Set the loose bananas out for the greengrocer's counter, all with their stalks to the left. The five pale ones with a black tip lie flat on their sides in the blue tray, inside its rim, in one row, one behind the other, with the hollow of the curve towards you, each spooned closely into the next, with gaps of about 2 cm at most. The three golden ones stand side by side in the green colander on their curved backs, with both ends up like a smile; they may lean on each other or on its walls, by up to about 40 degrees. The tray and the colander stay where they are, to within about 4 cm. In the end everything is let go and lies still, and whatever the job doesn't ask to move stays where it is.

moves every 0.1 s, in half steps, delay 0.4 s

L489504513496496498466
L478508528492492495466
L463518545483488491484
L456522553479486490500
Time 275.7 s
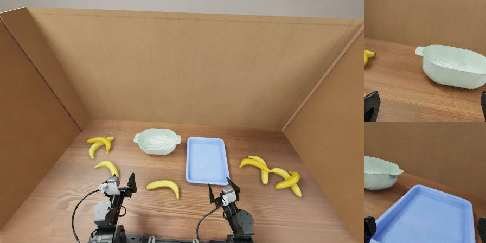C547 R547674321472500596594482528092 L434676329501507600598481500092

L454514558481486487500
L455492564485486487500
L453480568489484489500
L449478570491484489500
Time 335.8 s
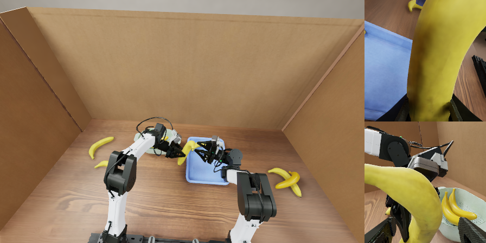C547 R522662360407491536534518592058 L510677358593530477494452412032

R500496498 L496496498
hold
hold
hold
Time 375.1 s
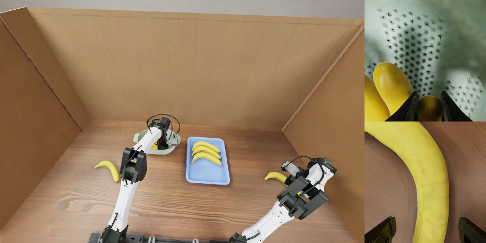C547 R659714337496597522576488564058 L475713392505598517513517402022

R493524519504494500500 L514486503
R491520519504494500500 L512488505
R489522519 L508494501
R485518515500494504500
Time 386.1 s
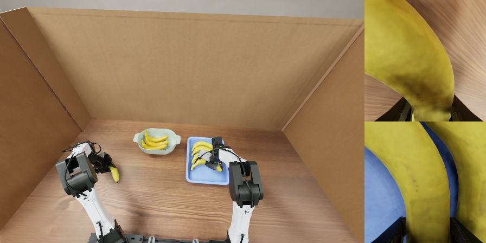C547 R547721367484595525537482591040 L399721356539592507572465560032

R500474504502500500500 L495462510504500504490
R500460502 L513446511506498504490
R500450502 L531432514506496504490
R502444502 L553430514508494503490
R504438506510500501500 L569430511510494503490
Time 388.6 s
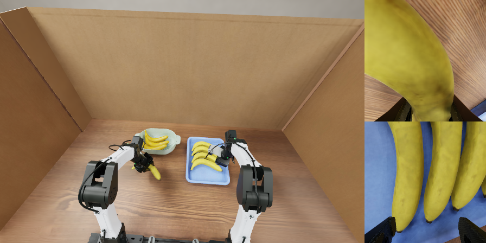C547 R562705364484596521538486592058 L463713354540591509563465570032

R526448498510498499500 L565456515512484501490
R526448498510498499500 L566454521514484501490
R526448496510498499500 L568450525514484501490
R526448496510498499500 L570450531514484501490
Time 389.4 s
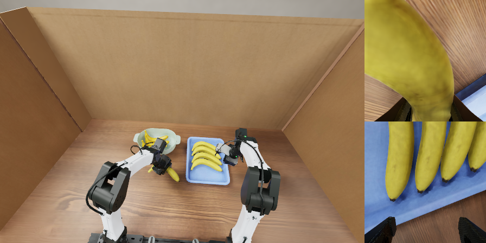C547 R571699363483596522538486591058 L489710351538592511559467574032

R526452496510498499500 L574462527512484499490
R526456496508498499500 L572462527512484499490
R524458494508498497500 L574462529512484499490
R524458496508498497500 L572462525510484499490
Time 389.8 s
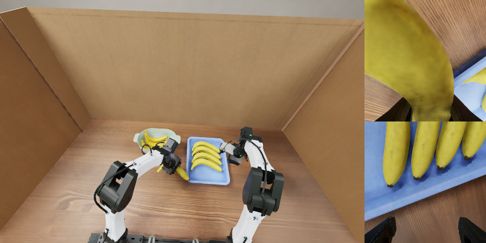C547 R576695362483596522538486591058 L502709351538592513556466576032

R524462494506498498500 L572462523510484499490
R524462494 L574462523510484499490
R524466494 L574460523510484499490
R524470494 L574460523510484499490
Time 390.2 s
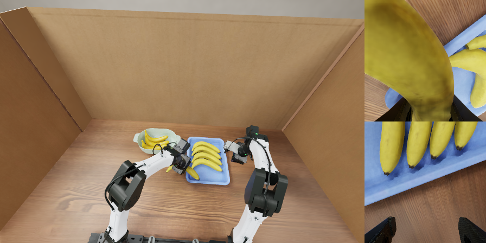C547 R580691362484596524538484591058 L516707352537592516553465577032

R522474494 L574460523512484497490
R522476494 L574462525512486497490
R520482495 L570468523510486497490
R516488495 L562472523512486497490
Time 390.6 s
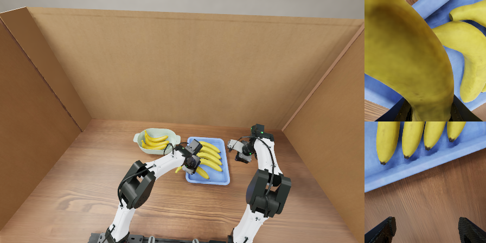C547 R585687362484596525538483591058 L529706352536592517550466579032

R514492495 L550476522512488499490
R510496495 L540474521510488499490
R508496495 L532472522510490497490
R506498498 L524470522512492497490
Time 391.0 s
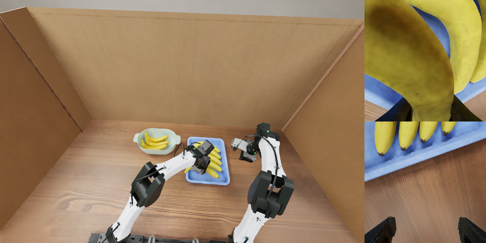C547 R589683361485595527537481591058 L542706352535592519547465581032

R506498498 L516474521510492497490
R506500496 L511478519510494497490
R506500496 L509482519510494497490
R506498496 L511484519510496497490
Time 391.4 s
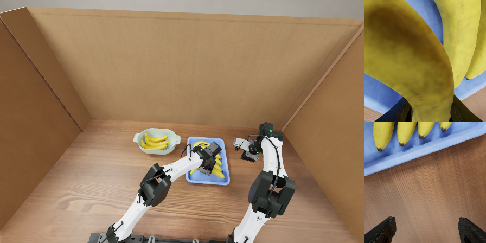C547 R590682361485595526537481591058 L548707352534592520545465582032

R506498496 L511480519512496497490
R504498496 L512476521512496497490
R504500496 L508472521512496497490
L508470521512496495490
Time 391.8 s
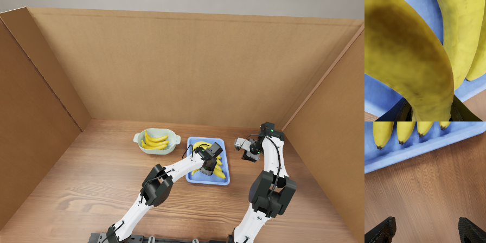C547 R591682361485595526537481591058 L549709352533592520544466583032

L506468522512496495490
L503468520512498497490
L501470518510498497490
L503470520510498497490
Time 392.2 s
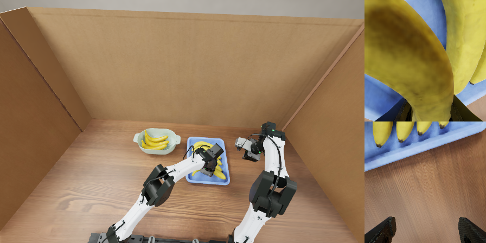C547 R592681361485595527537480591058 L549711352533592520544466583032

L503470518510498497490
L503474514508498497490
L499484508
L500484506
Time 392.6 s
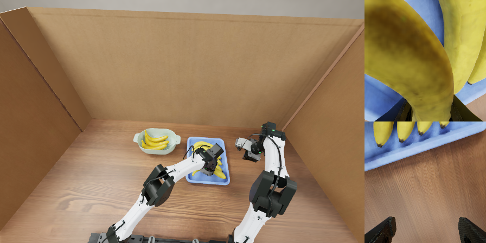C547 R592681360484595526537481591058 L550710353533592522543465583032

L502484504
L500486502
L498492500
L498494500
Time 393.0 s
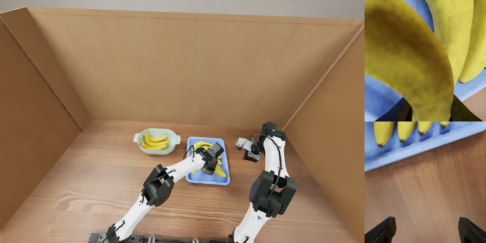C547 R592681360484595526537481591058 L550709354533591524543462582032

L498494500
L498494500
L498494500
L498494500
L498494500
L498494498
L500494498
L500496498
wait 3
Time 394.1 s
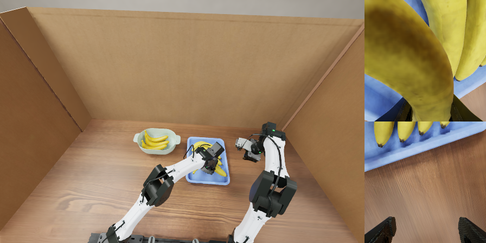C547 R592681360484595526537481591058 L550707355534591525542461582032

L498524498500502502490
L498548496500502504490
L496566494500502506490
L493576492499502510490
L493568492499502510490
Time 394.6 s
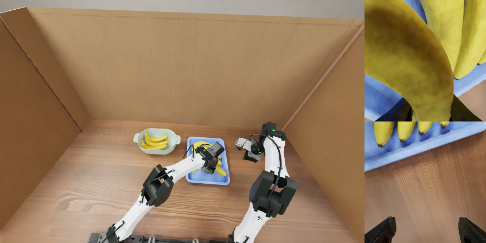C547 R592681360484595526537481591058 L550707355535590526542461582032

L496566494499502508490
L496566494497502510490
L494562496497502510490
L494558500497502510490
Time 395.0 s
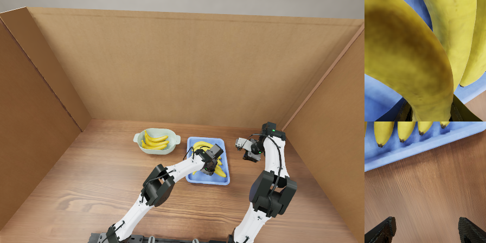C547 R592681360484595526537481591058 L551711355535590527542459581032

L494560504497502510490
L496560504497502510490
L496558504497502510490
L498554504497500508514
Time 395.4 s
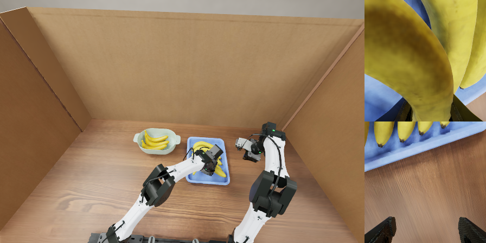C547 R592681360484595526537481591058 L551712355535589527542459581032

L498548504497500508509
L498546504497500508507
L498548502497500508500
L494548498497500508500
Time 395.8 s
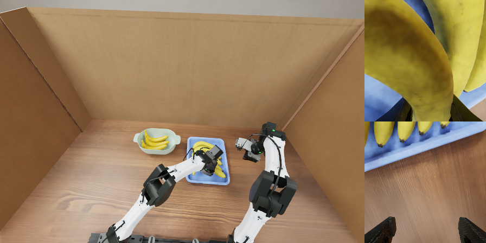C547 R592681360484595526537481591058 L550714355535590526543460581033

L496534498
L496518500
L498490500
L500462500502500498500
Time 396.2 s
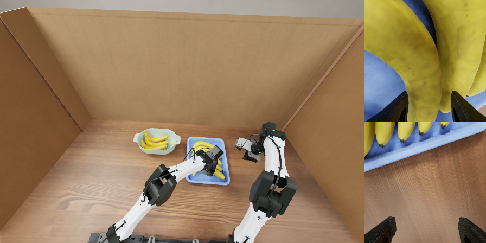C547 R592681360484595526537481591058 L551717355533591526544461581041

L502440502
L502422502
L498384498506500494518
L489356491505500492518
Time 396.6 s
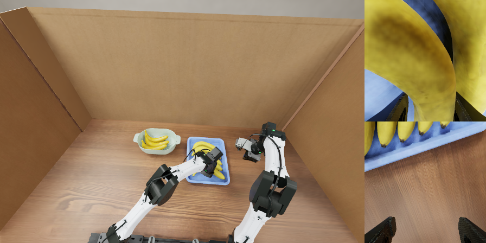C547 R592681360484595526537481591058 L550719355530592524545464581041

L483326485507500489509
L496344494513500483500
L493338492513500481500
L491382491509500487500
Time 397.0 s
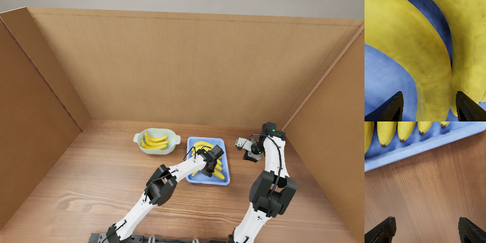C547 R592681360484595526537481591058 L546714353525595521547470583058

L493410492505500492500
L500432496505500492500
L502444498507500491500
L500458498505500492500
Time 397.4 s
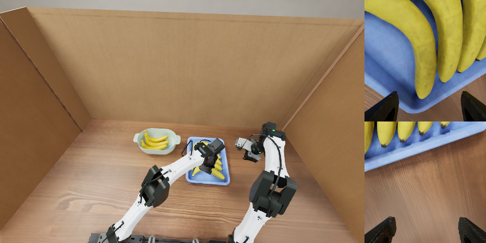C547 R592681360484595526537481591058 L544696351528593523546466582058

L498460498505500492500
L498460498505500492500
L498462496504500494500
L498466496504500494500
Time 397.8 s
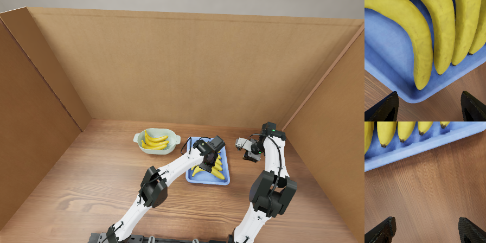C547 R592681360484595526537481591058 L544693351528593523546466582058

L498478496
L498490496
hold
L500508498
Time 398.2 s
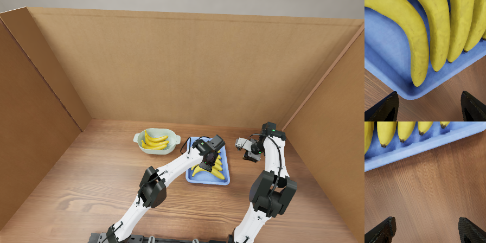C547 R592681360484595526537481591058 L545689351531592525545463581058

L500508498
L502506500
hold
hold
